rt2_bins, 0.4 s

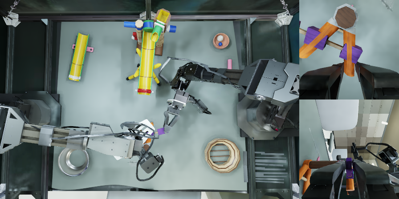R -53 -63 132, -95 30 -1, 0 1 100, 9. L -61 56 137, 3 2 -100, -64 77 0, 15. Camera 3 -2 854, 7 0 -100, 0 -100 0

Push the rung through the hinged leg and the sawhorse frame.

0 125 135 128 128 128 128 255 128 128 128 128 128 128 255
